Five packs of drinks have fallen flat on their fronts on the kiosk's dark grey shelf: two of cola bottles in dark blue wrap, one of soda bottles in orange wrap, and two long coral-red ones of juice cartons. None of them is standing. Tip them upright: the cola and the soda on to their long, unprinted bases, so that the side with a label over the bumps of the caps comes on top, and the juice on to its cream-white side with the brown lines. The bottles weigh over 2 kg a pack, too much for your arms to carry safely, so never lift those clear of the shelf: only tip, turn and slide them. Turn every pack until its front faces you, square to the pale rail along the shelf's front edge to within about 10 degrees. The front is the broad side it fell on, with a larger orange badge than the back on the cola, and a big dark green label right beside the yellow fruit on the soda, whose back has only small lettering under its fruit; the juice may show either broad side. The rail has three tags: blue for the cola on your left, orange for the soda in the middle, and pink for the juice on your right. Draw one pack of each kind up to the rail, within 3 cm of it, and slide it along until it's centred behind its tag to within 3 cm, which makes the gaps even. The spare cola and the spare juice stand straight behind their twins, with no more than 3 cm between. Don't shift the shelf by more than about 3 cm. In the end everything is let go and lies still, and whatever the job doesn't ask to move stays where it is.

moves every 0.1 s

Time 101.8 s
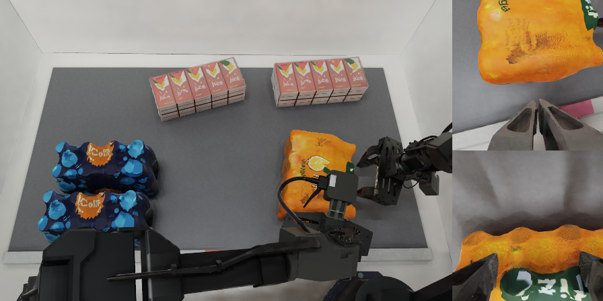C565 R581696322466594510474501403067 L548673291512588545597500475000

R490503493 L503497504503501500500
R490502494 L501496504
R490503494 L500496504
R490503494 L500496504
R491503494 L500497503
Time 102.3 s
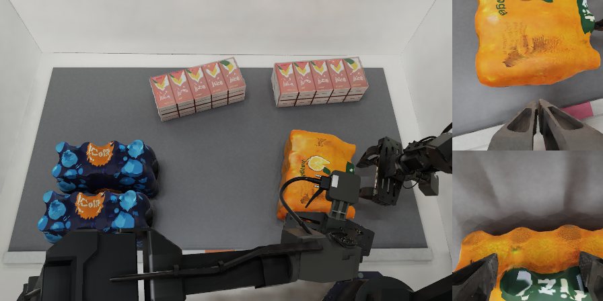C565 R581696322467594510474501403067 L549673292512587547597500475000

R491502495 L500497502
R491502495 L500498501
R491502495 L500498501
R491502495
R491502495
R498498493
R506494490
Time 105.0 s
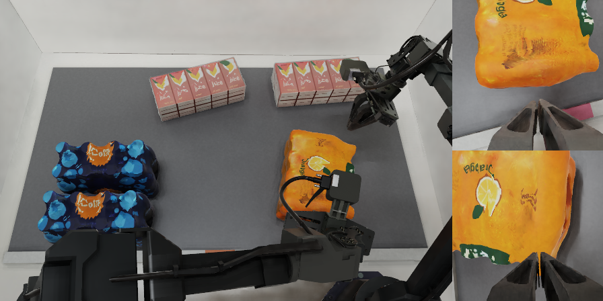C565 R575677348459585466499537593000 L549673292512587548597501474000

R488503514513447513500
R487503513512447514500
R487503513511447514500
R486503514511447514500
R488503513509451513500
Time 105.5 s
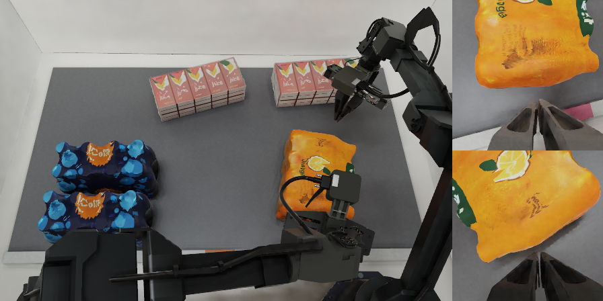C565 R569679355474586455423510563000 L549673292512587548597501474000

R489503512507454512500
R492502510505462510500
R494502509504470508500
R498501505502483504500
R501501502500493501500
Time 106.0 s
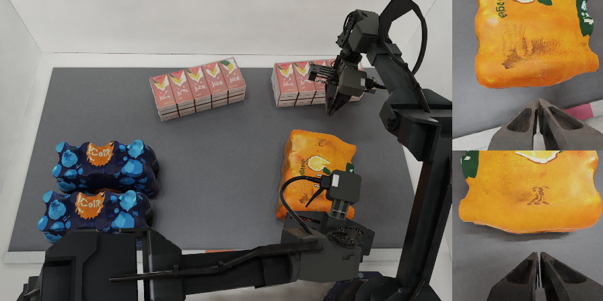C565 R565679359485587452402495521000 L549673292512587548597501474000

R502500500
hold
hold
hold
hold
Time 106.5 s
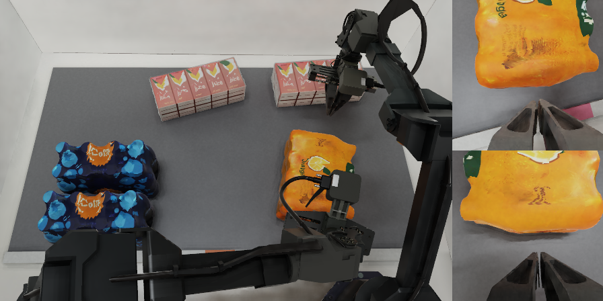C565 R565679359486587452402495520000 L549673292512587548597501474000

hold
hold
L503512501
L505525502500498500500
R500515500 L505541502
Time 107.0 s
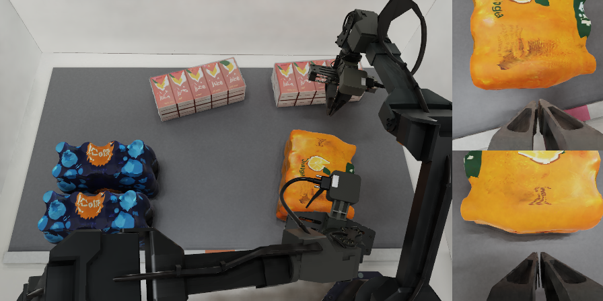C565 R565680359486587452402495519000 L551675292513587548597499475000

R500529501 L505554502500497502500
R499543499 L503555502500497502500
R499549496 L501553501500497502500
R498545490 L500547502500498502500
R498538485 L500543502500498502500
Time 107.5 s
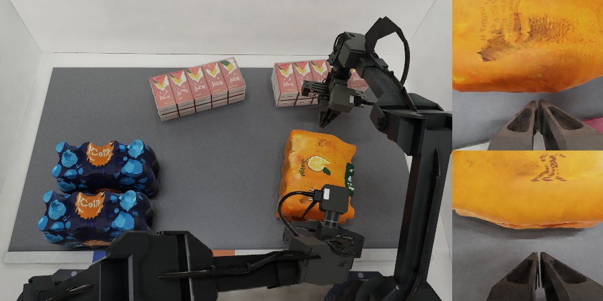C565 R564695359486587453402495519000 L552692293511587549598499480000

R497525484 L499536501
R497515485 L497530500499498502500
R494506481498499501500 L497520520500496502500
R491500476496498501500 L496513540501493502500
R491495480496497501500 L492509550501491502500
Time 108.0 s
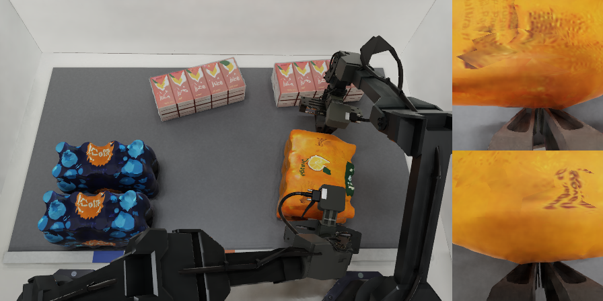C565 R564703352486586451402495519000 L554700295510587549599498483000

R491493483496497501500 L488507554502490502500
R491494484495500500500 L472506553502493502500
R490496485495504500500 L456507551502497503500
R491496484495508499500 L449506549502502503500
R491496483495512498500 L447505549502504504500
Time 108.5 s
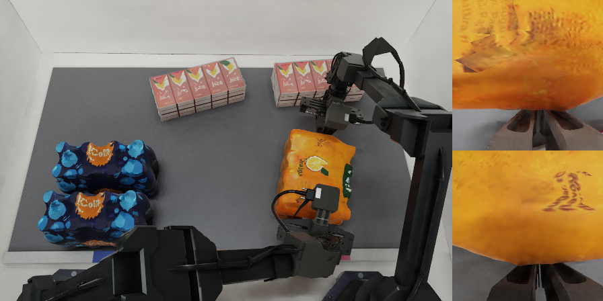C565 R564703352485586451403496523000 L551700296514587547597497477000

R491495480495515498500 L447504548502508503500
R491495479495517499500 L446503546502510502500
R489495476495518500500 L446502543502513502500
R487496473495519501500 L448502540502514502500
R483495472496517502500 L454500536501514501500
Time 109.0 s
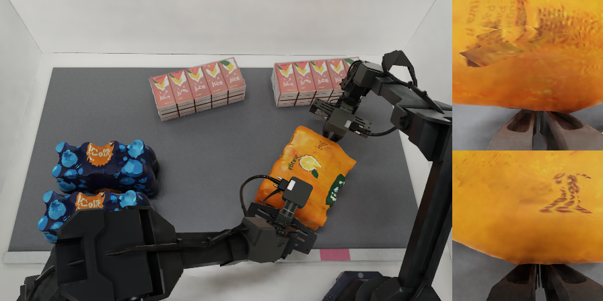C565 R567702348475587457413500550000 L537701299526587542587499451000

R479495472496516503500 L460499531501514501500
R476495474496513503500 L468498526501512500500
R475496475496511503500 L474498521501511499500
R474496477496508503500 L481497517501509499500
R473496479496506503500 L487496512501508499500
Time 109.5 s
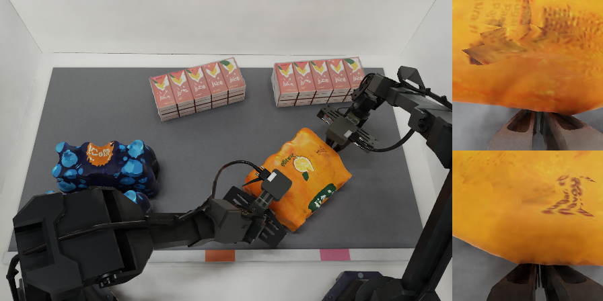C565 R568702342466587464428500569000 L525702304534587535572500431000

R476496485497503503500 L493498507500505500500
R481496490498502503500 L498498502
R489496497499503502500 L500500496499501500500
R498496503500505501500 L501501492
R497496502500504501500 L500502493
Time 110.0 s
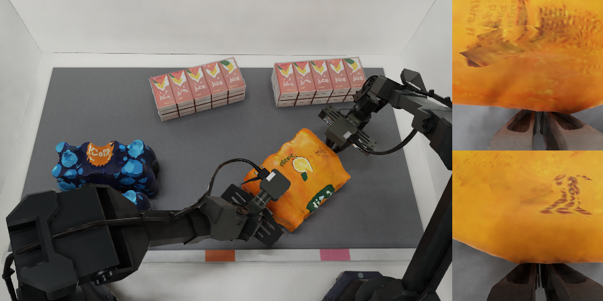C565 R568702341464587466431500572000 L524701304535587534569500428000

R496496500 L501501494
R495496500 L500502494
R495497499 L500502494
R495497499 L500502494
R496496499 L500502494
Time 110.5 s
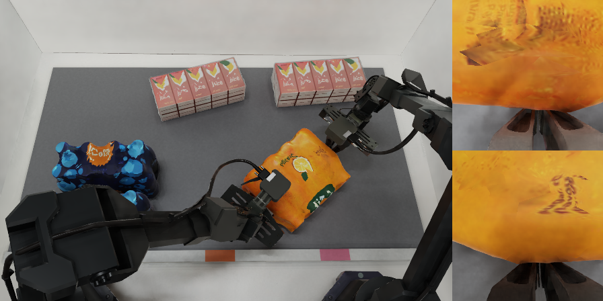C565 R568702342463587467433499574000 L525701303536587534569500428000

R496497499 L499502495
R497498498 L499503496
R497499498 L498503497
R498500497 L497503500
R498500498 L497503501
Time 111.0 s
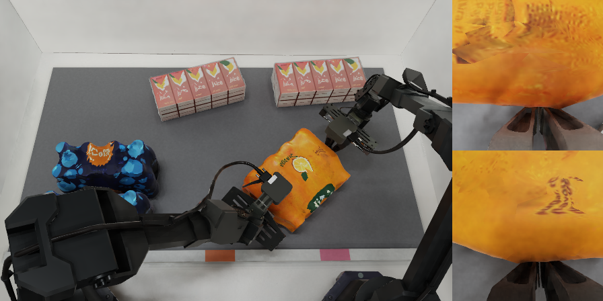C565 R568701342462587468433499574000 L525701302537587533568499427000

L497503501
L497502501
L497502501
L498502501
R498500498
R499500499
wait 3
R509503494
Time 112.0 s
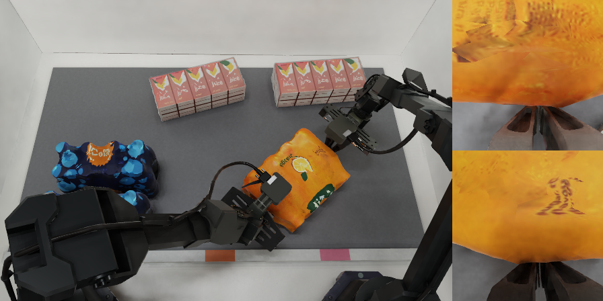C565 R567701342463587467433499574000 L525701302536587533568499427000

R519505489
R529509486 L505504486500501500500
R536513485500502499500 L510508472
R527514483501503499500 L516514470500503501500
R516514484501504499500 L520518473500506502500
